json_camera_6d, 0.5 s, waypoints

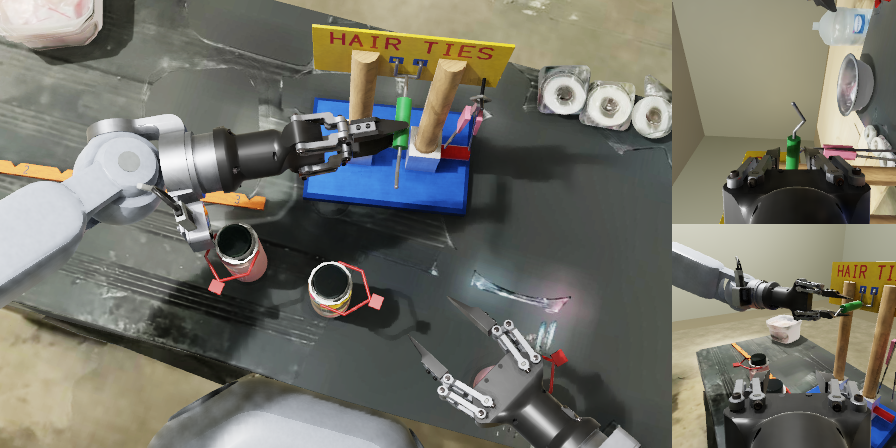R 104 103 863, -67 -61 44, 72 -67 16, 58. L 64 -97 865, 99 -16 5, 0 30 96, 31. Camera 1134, 0 -22 -98
{"right": {"position": [0.104, 0.103, 0.863], "rotation": [-0.197, -0.423, -0.884, 0.720, -0.674, 0.162], "gripper": 0.058}, "left": {"position": [0.064, -0.097, 0.865], "rotation": [0.172, 0.941, -0.291, 0.000, 0.296, 0.955], "gripper": 0.031}}

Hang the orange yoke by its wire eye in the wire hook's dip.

{"right": {"position": [0.104, 0.104, 0.863], "rotation": [-0.196, -0.423, -0.885, 0.720, -0.675, 0.162], "gripper": 0.058}, "left": {"position": [0.022, -0.090, 0.865], "rotation": [0.175, 0.935, -0.308, -0.013, 0.315, 0.949], "gripper": 0.036}}
